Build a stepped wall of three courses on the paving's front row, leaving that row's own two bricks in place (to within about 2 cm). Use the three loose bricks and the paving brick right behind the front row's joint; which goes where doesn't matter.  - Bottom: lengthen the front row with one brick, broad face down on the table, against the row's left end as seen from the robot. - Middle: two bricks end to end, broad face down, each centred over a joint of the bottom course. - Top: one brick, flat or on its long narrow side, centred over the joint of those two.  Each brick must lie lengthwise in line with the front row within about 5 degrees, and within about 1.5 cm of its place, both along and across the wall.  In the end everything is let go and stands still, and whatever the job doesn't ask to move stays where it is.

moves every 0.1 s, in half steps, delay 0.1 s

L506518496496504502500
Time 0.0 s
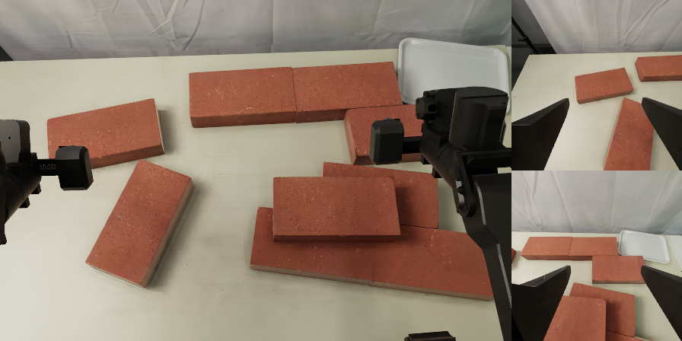C566 R563668348493562578600500509087 L416673337497566575600501503087

L521562487482518507500
L540616468465534514500
L553658443453550517500
L559676417445558517500
L556670397445560513500
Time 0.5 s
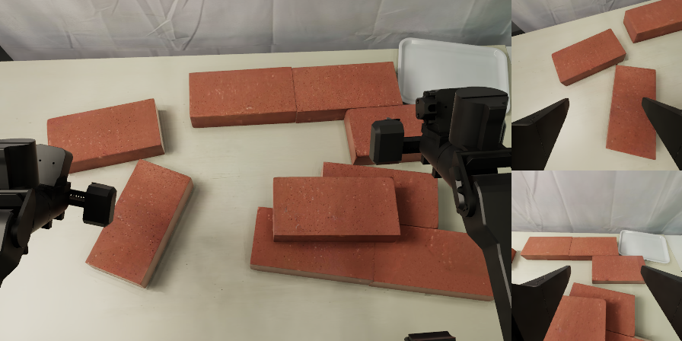C566 R563668348493562578600500509087 L424698328508583555597507476087

L548646391451556509500
L535610404462546504500
L520564435476530501500
L508526472490512499500
L502504496
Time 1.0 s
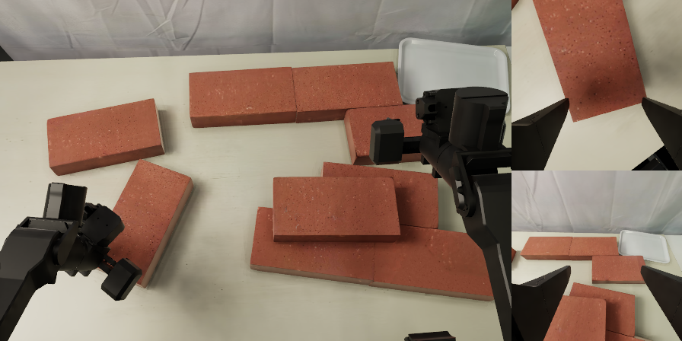C566 R563668348493562578600500509087 L432725307518596520580498440087

hold
hold
hold
R494500506500498500500
R477504519498488496500
R450508535496476492500
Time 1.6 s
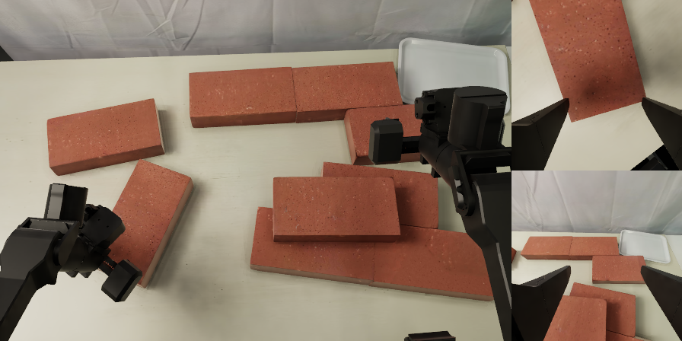C566 R562668349492562578599500510087 L433725306518596519580497440087

R423512552497464488500
R394520560495456486500
R368534565495446484500
R346544563497440482500
R325560554499434480500
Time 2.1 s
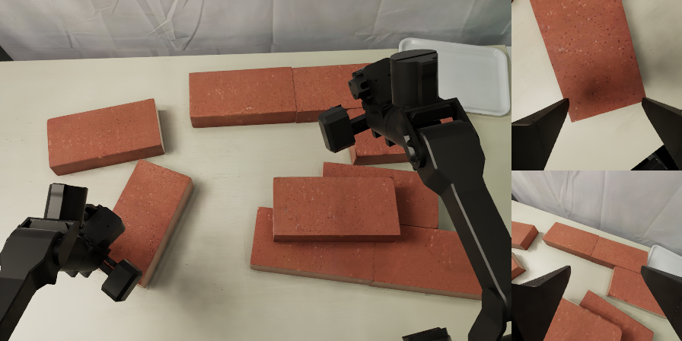C566 R537675362472567568588490546087 L433725306518596519580497440087

R309574539499432480500
R301588521501430482500
R298598501503430484500
R303604481503432486500
R316608462503436486500
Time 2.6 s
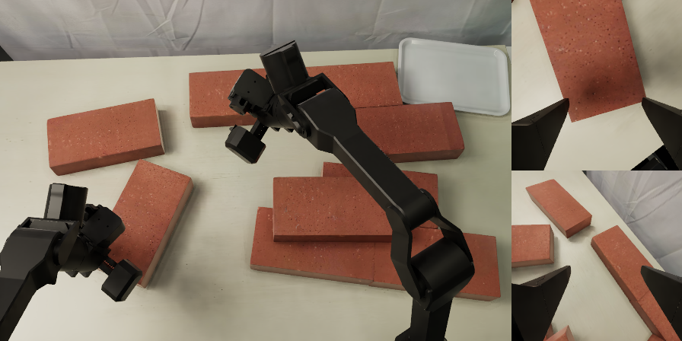C566 R489697367448574543544480588087 L433725306518596519580497440087

R337602449505442490500
R361594442506448492500
R389582446504458494500
R418562455504470496500
R454536471502482498500
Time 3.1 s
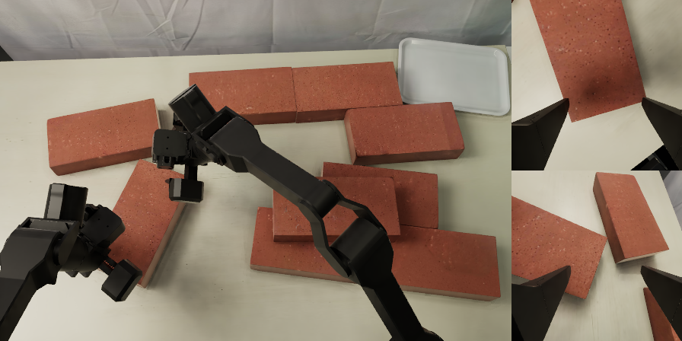C566 R454722354439577519499476597087 L433725306518596519580497440087

R483512489502492500500
hold
hold
hold
hold
